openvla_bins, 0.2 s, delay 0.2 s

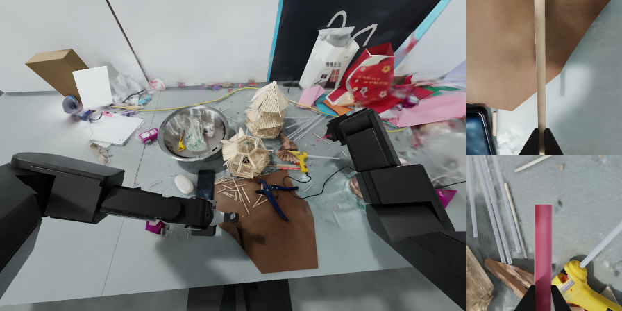R 399 -83 614, 0 11 99, 40 91 -10, 9. L -78 230 523, 12 49 86, -4 87 -49, 3. Base. Camera 650, -1 -49 -87

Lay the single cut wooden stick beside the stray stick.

123 132 124 133 123 124 5 109 117 134 129 124 121 0 128 128 128
